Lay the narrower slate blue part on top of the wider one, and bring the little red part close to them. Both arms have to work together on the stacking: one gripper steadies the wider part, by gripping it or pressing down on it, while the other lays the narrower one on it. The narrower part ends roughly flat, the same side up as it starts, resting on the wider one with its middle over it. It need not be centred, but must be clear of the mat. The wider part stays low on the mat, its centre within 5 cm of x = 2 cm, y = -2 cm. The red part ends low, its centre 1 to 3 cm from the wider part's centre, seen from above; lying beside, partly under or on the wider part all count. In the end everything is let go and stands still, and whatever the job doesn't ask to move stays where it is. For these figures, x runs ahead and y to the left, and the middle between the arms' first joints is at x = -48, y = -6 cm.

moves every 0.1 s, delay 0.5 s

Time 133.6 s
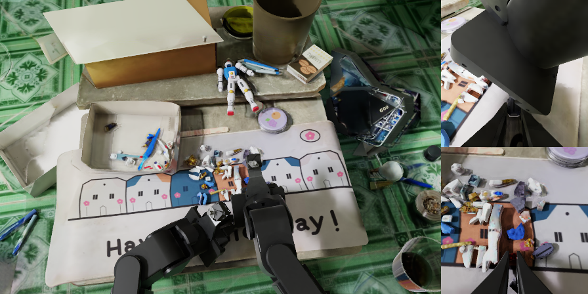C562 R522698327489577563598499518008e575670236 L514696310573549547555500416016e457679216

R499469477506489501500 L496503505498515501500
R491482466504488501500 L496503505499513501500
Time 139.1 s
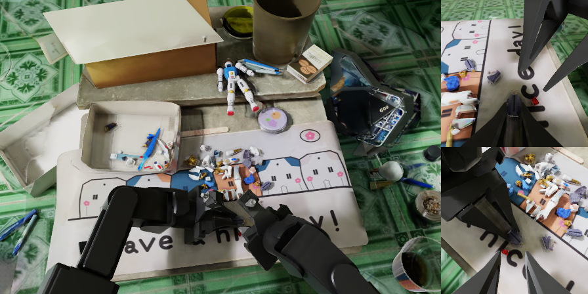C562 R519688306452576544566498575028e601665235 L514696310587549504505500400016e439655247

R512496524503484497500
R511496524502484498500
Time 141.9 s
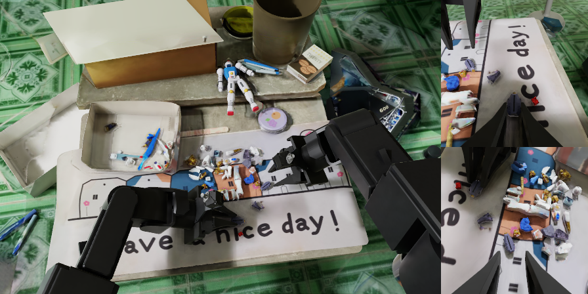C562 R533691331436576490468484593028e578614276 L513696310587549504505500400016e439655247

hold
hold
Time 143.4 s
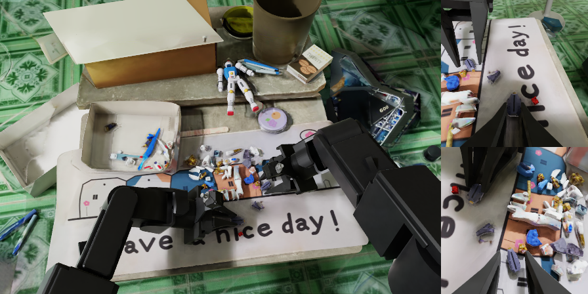C562 R528696328436576489466484593028e576617276 L513696310587549504505500400016e439655247

R502502500
R502501500
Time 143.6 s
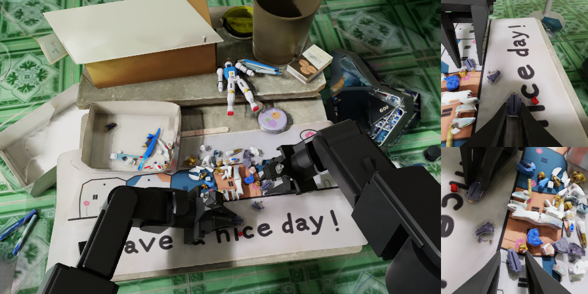C562 R529697328436576489466484593028e575617275 L513696310587549504505500400016e439655247

R503501501
R503501501
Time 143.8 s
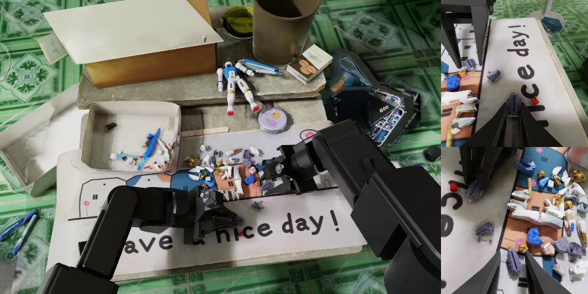C562 R529697328436576489466484593028e574617276 L513696310587549504505500400016e439655247

R502501500
R502501500
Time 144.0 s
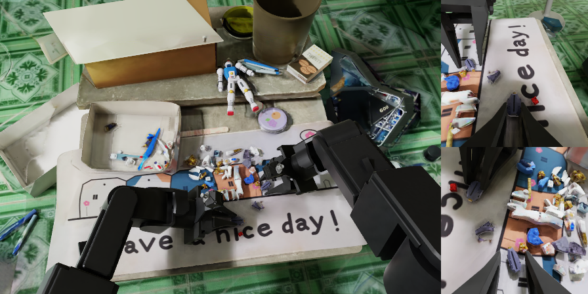C562 R529697328436576489466484593028e574617276 L513696310587549504505500400016e439655247

R502501500
R503501501
R503501501
R503501501
R504501501
R506501502
R506501502
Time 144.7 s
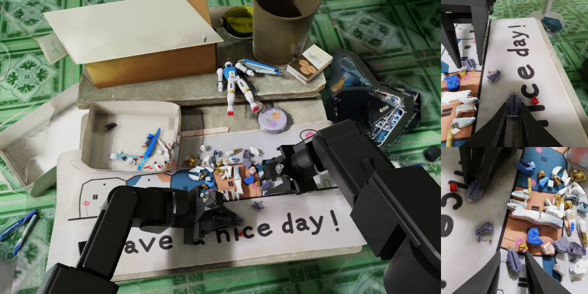C562 R529697328436576489466485593028e574617276 L513697310587549504505500400016e439655247

R505501502
R505501502
R505501502
R505501502
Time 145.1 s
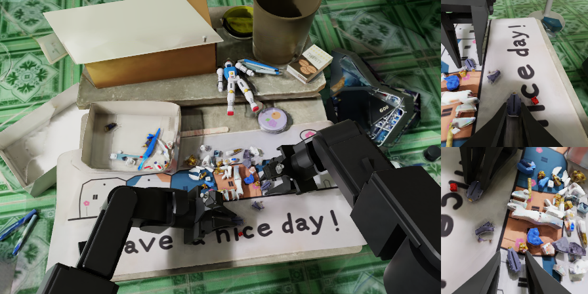C562 R529697328435575489465484592028e574617276 L513697310587549504505500400016e438655247

R505501502
R505501502
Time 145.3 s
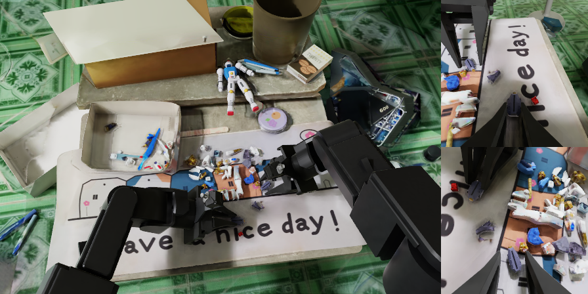C562 R529697328435575489465484593028e574617276 L513697310587549504505500400016e438655247

R505501502
R505501502
R505501502
R505501502
R505501502
R505501502
R504500502
R504498502
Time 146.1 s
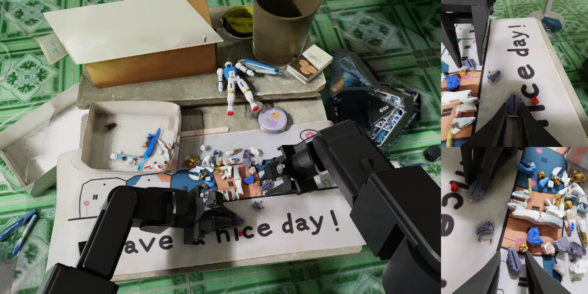C562 R529697328435575489466484593028e574617276 L513697310587549504505500400016e438655247

R504498502
R503498502
R502498502
R502498502
R503498502
R504499502
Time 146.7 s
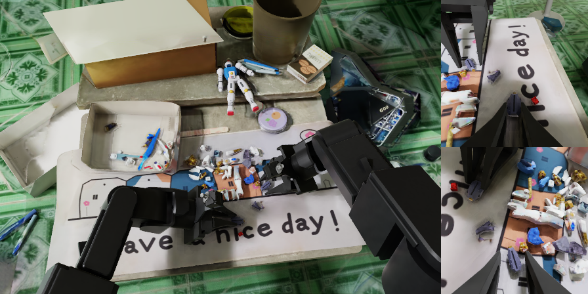C562 R529697328436576489465485593028e573617276 L513697310587549504505500400016e438655247

R502498502
R502498502
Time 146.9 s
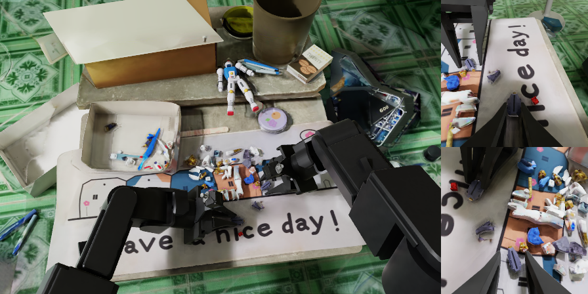C562 R529697328436576489465485593028e573617276 L513697310587549504505500400016e438655247

R502499502
R502499501
R501499501
R501498501
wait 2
R503500501
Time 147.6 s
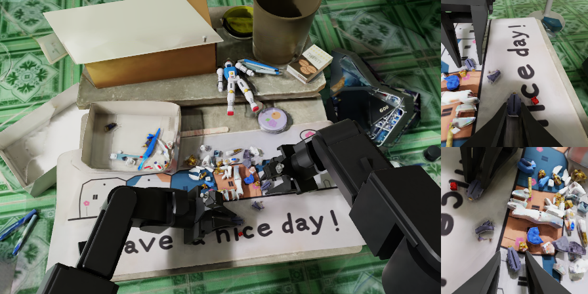C562 R529697329436576489465485593028e573617276 L513697310587549504505500400016e438655247

R505500502
R504500501500501500479
R503501501500501500479
R500499501500500501490e497499500
R498499500
R496500500
R495499500
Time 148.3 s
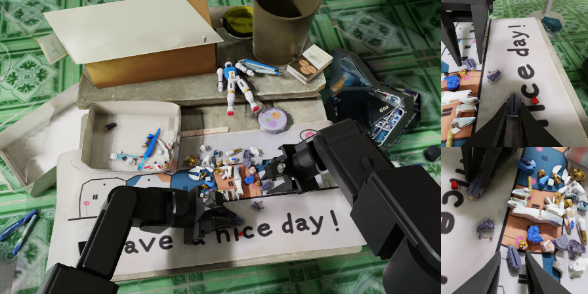C562 R530697329436576489466485593023e574617276 L513697310587549504505500400016e438655247

R495499500500500500504
R495499500
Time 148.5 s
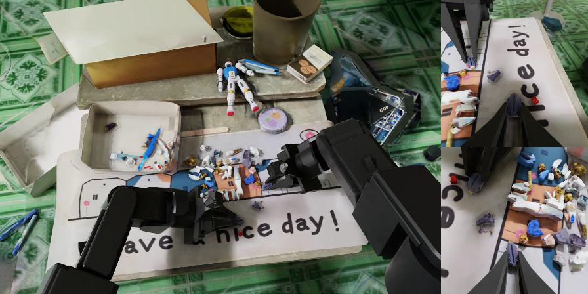C562 R531697329436576489466485593012e574617276 L513697310587549504505500400016e438655247

R495486500
R495473499
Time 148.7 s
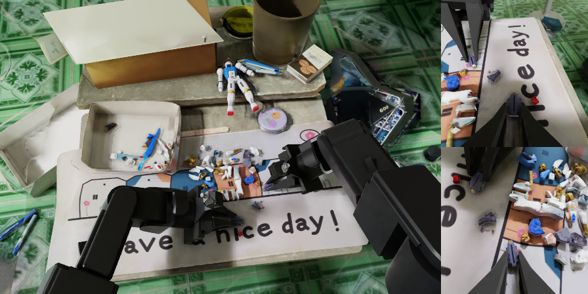C562 R532697329436576489466485593012e574617276 L513697310587549504505500400016e438655247

R492464493499503503500
R496464490499509503500
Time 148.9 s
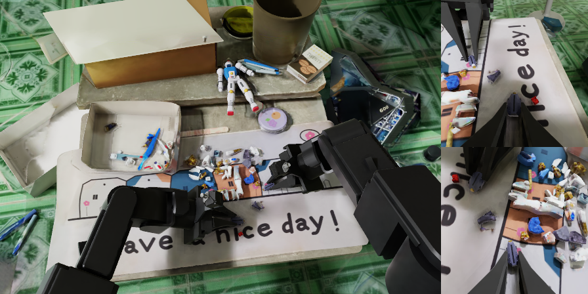C562 R532697329436576489467485593012e574617276 L513697310587549504505500400016e438655247

R490472480498512505500
R482489467495513506500
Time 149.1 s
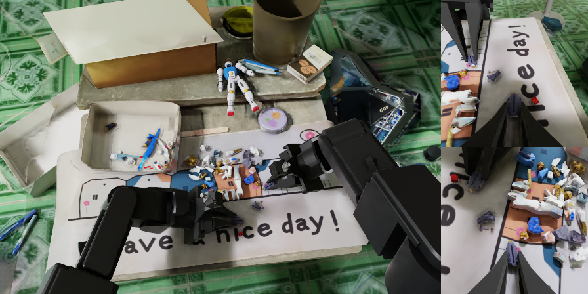C562 R532697329438578490468487594012e575616276 L513697310587549504505500400016e438655247

R479503460493513506500
R483502465495513504500
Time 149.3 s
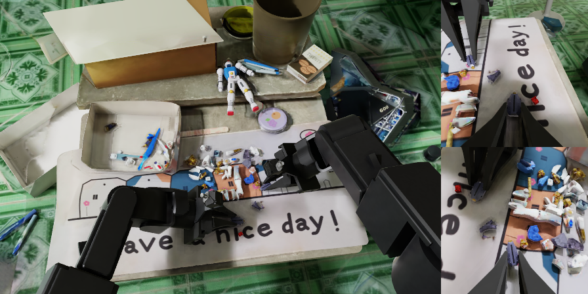C562 R530694328439579489468488594012e579616275 L513697310587549504505500400016e438655247

R494497480499507502500
R495497484500506502500
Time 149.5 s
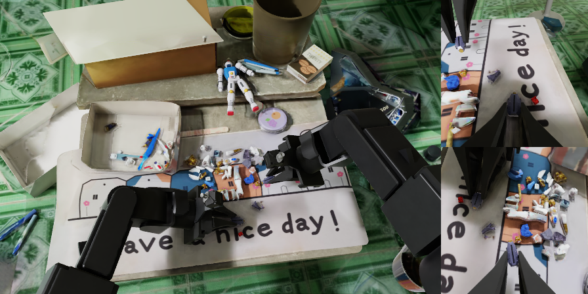C562 R530686328440580496478488597012e590618273 L513697310587549504505500400016e438655247

R495502489498510500500
R493506481497507502500
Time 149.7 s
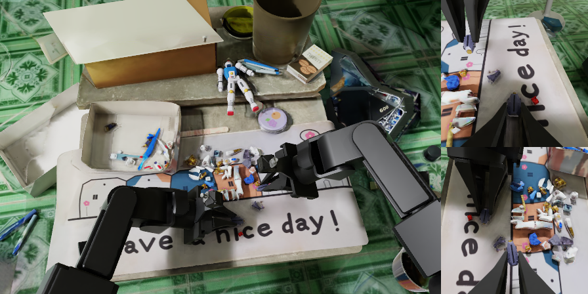C562 R526685321438578498489494599012e598630267 L513697310587549504505500400016e438655247

R496508483498505501500
R498505492500503502500
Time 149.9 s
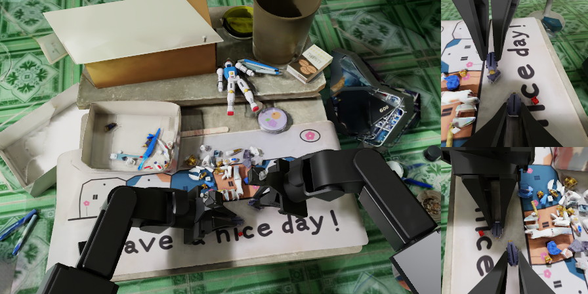C562 R522687315437578500498498600012e600639261 L513697310587549504505500400016e438655247

R500503498
R503507500
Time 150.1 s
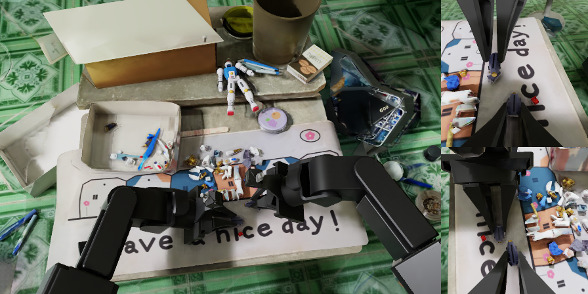C562 R521686315438578505505498600012e602642259 L513697310587549504505500400016e438655247

R501509499
R501509498
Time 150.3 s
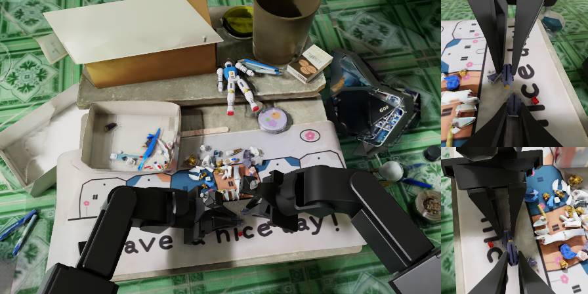C562 R519688311438578506509500600012e602645256 L513697310587549504505500400016e438655247

R501511497
R499511497
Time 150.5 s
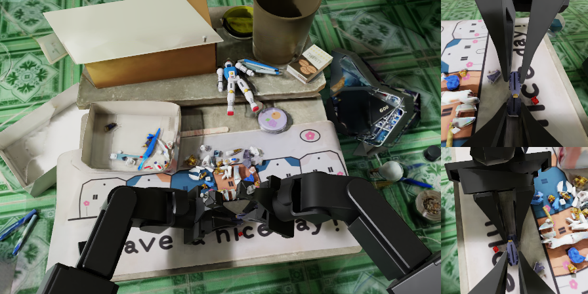C562 R518689310437577506510500599012e602647255 L513697310587549504505500400016e438655247

R498509496
R497507496
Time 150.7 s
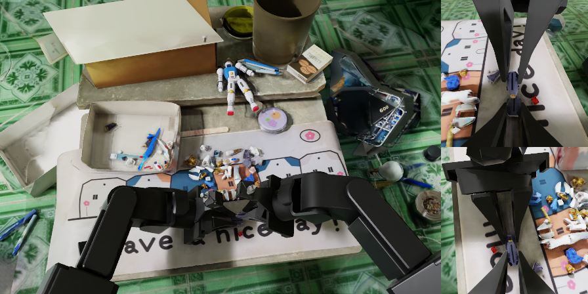C562 R518689311437577508511499599012e602647255 L513697310587549504505500400016e438655247

R497505495
R498505496
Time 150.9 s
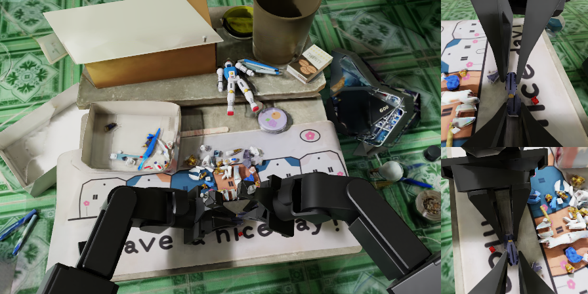C562 R518690311437577508511499599012e602647255 L513697310587549504505500400016e438655247

R498505496
R498505496
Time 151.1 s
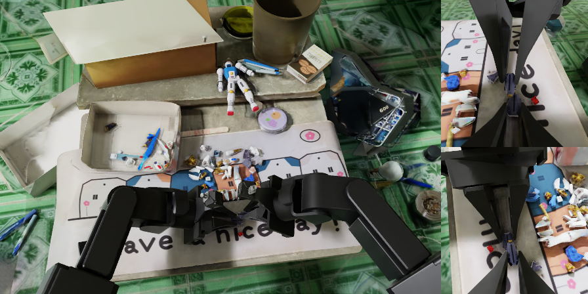C562 R518691311437577508512499599012e602647255 L513697310587549504505500400016e438655247

R498504496
R499501498
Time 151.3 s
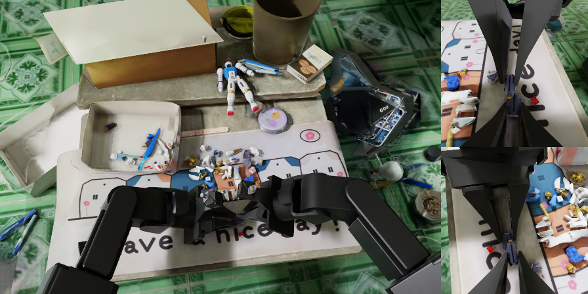C562 R518691311437577508512499599012e602647255 L513697310587549504505500400016e438655247

hold
hold
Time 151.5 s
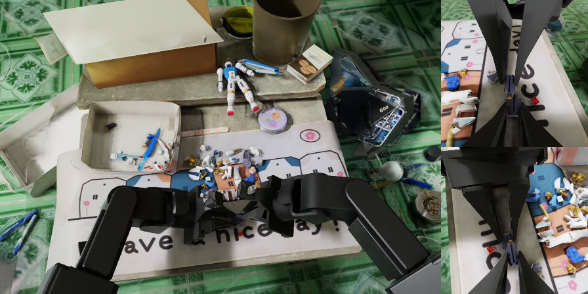C562 R518691311437577508512499599012e602647255 L513697310587549504505500400016e438655247

hold
R498502500
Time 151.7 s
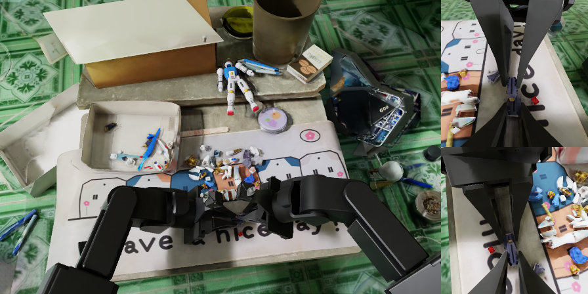C562 R518692310437577508512500599012e601647254 L513697310587549504505500400016e438655247

R497505499
R496507498
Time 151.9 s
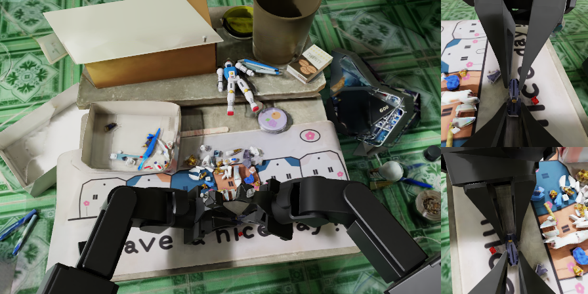C562 R518692310437577507512500599012e601648254 L513697310587549504505500400016e438655247

R497509498
R498508498
R499507498
R499504499
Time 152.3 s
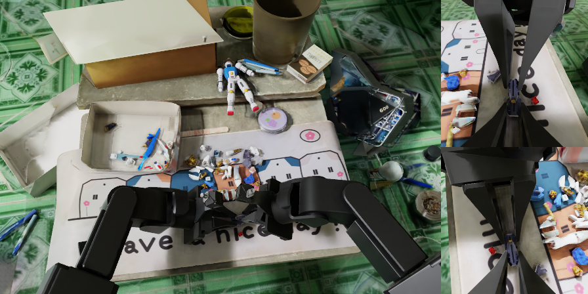C562 R517692310437577508511499599012e601648254 L513697310587549504505500400016e438655247

R500504499
R500503499
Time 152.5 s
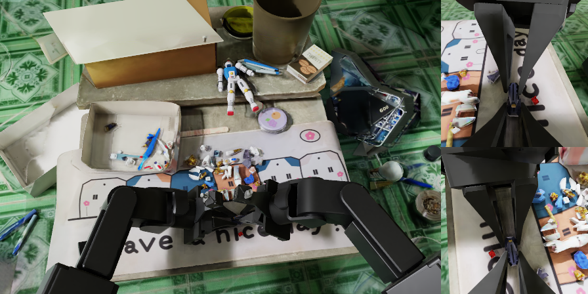C562 R516693310436577508511499599012e600648254 L513697310587549504505500400016e438655247

R501503499
R501503499
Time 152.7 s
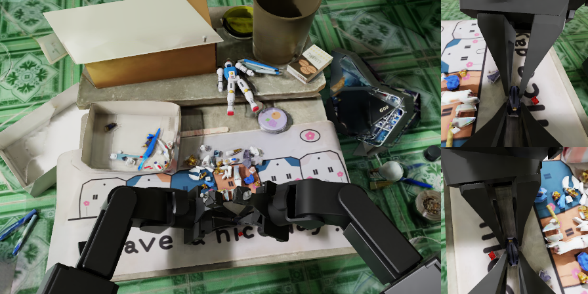C562 R516694310436577508511499599012e600649254 L513697310587549504505500400016e438655247

R501503499
R501503499
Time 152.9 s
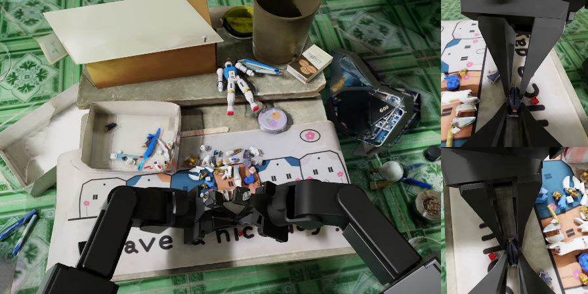C562 R516695310436577508511499599012e600649254 L513697310587549504505500400016e438655247

R501503499
R501502499
R501502499
R501502499
R500502499
R500502499
hold
R501502499499500499520
R501502499499500499520
R499499501500500501513
R497493503
R499493503
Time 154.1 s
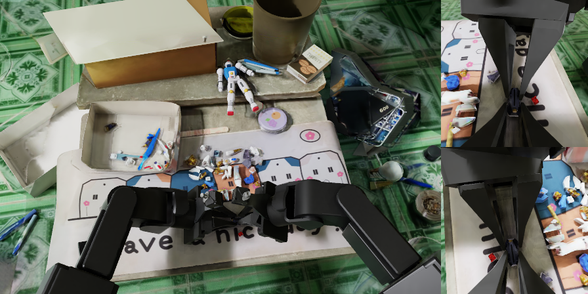C562 R516695310436577508511499599012e600649254 L513697310587549504505500400016e438655247

R499493503
R498494503
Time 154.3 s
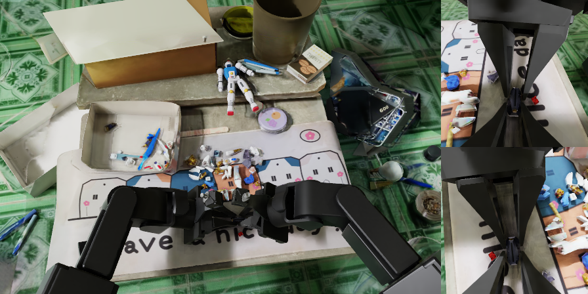C562 R517697309438578507511501599029e600649254 L513697310587549504505500400016e438655247

R499495503
R499496502
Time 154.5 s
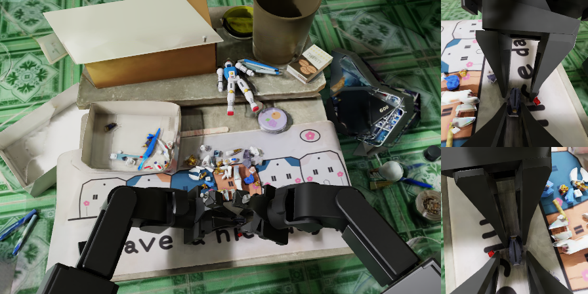C562 R516697309437578507511501599030e600649254 L513697310587549504505500400016e438655247

R506488503 L501499499500500500516
R512482504 L500498499500500500516
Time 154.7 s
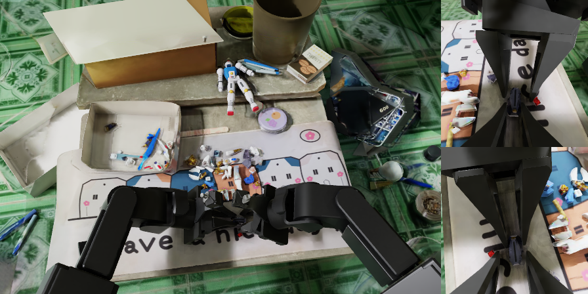C562 R516697309438578507511501599030e600649254 L513697310587549504505500400016e438655247

R523475504 L502494500501500498510
R535472505 L501494503
R536478506503501498500 L501493503
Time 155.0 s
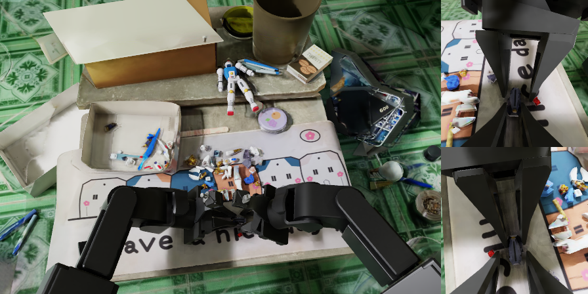C562 R516697309438578507512501599030e600649254 L513697310587549504505500400016e438655247

R533479504 L493489504
R530477500 L486486504e484489502
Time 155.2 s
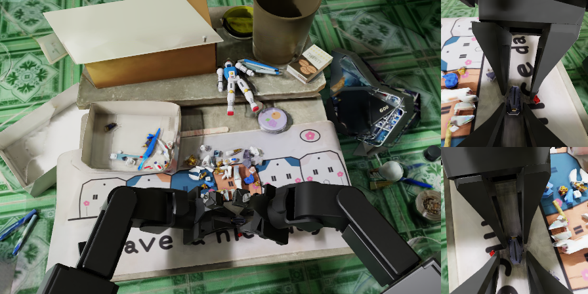C562 R516695308437577505511502599030e600649254 L513697309586550504505499400025e438655247

R525483502 L486486505e483488502
R517491505 L482484505
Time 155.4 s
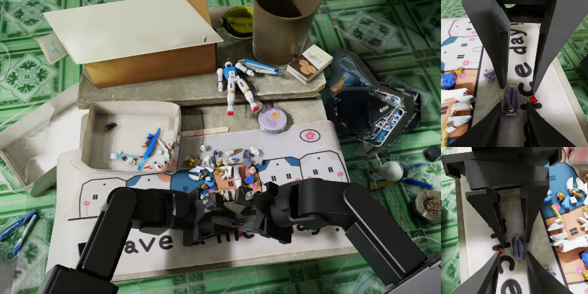C562 R520690308436577505511503599030e604647253 L513697309587550503504499400030e438655246

R507496503 L487477506
R504496502 L483475507503500499500
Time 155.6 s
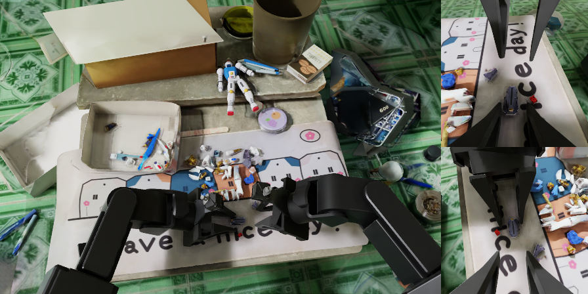C562 R525687308436577505511503599030e609646252 L513697309586551503504499400030e437655246

R504496502 L489474508504500498500
R504496502 L496473509504500497500e487486504
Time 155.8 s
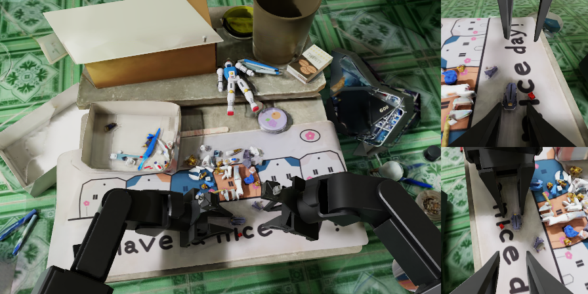C562 R529684308436577505511502599030e611645251 L510697308587549504505498400030e436654246

R505497502 L498472509504500496500e488485506
R505499502 L494479506505502500500
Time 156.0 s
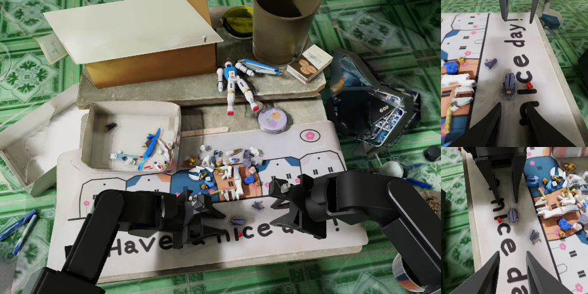C562 R531683308437577506511502599030e613644251 L507697308586551503505497400030e433653245

R504501501 L497476509505501498500
L500475508504501498500
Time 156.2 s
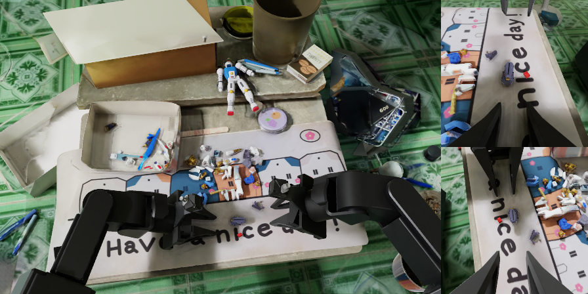C562 R531683308436577506511501599030e613644251 L502696307585553503506496400030e430652244

L500474509504501497500
L498475509505501497500e490484507
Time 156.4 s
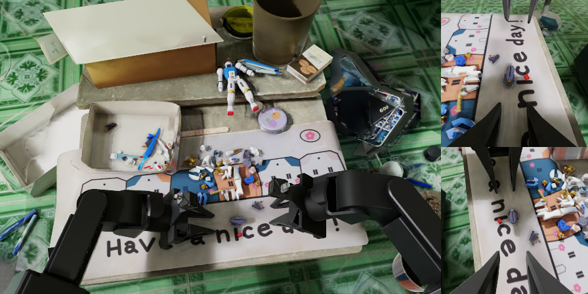C562 R530682308436577506511501599030e613643251 L502694307586550503506496400030e428651244

L499477510504500498500e491484508
L501479508504502499500
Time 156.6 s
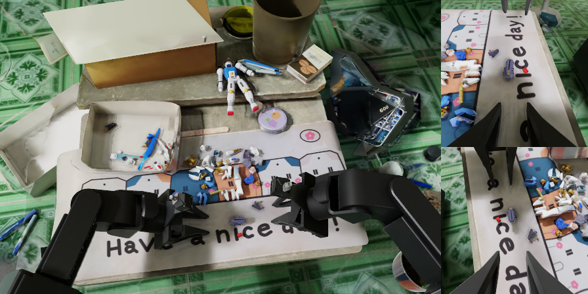C562 R531682309437577507511500599030e613643251 L499694307585552504506496400030e426649244

L506480508504501498500
L507482508504501498500
